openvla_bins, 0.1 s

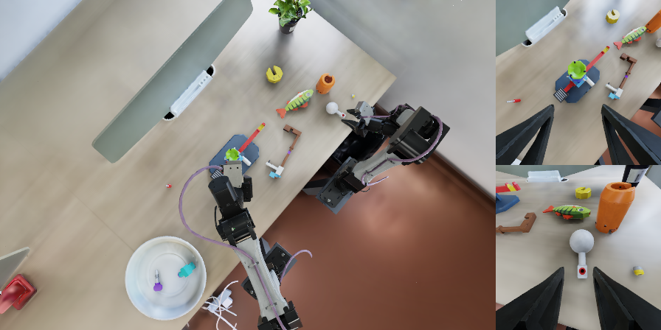R 386 -188 1163, -76 -35 55, 49 -86 13, 39. L -46 42 951, -3 -49 87, 100 -6 0, 63. Camera 1176, 0 -10 -100

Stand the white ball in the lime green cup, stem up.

126 126 130 128 129 128 116 128 128 128 128 128 128 178
